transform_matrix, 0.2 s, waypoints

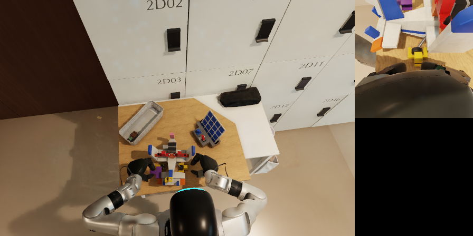R 262 -48 65, 7 75 -65, 100 -10 0, 22, tips -29 69 130, -28 97 125, -56 43 54. L 250 138 78, -4 -50 -87, 99 -10 1, 12, tips 6 75 128, 2 92 130, 43 42 58. Camera -32 39 1115, 47 -3 -88, -7 -100 0
right matrix: 0.068 0.995 0.073 0.262 0.649 -0.100 0.754 -0.048 0.758 -0.004 -0.652 0.065; gripper: 0.022; thumb: -0.029 0.069 0.130; index: -0.028 0.097 0.125; middle: -0.056 0.043 0.054
left matrix: 0.095 0.995 -0.038 0.250 0.861 -0.102 -0.499 0.138 -0.500 0.015 -0.866 0.078; gripper: 0.012; thumb: 0.006 0.075 0.128; index: 0.002 0.092 0.130; middle: 0.043 0.042 0.058

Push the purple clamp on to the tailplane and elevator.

right gripper: 0.028; thumb: -0.029 0.069 0.129
left matrix: 0.093 0.995 -0.041 0.243 0.860 -0.101 -0.499 0.138 -0.501 0.012 -0.865 0.078; gripper: 0.000
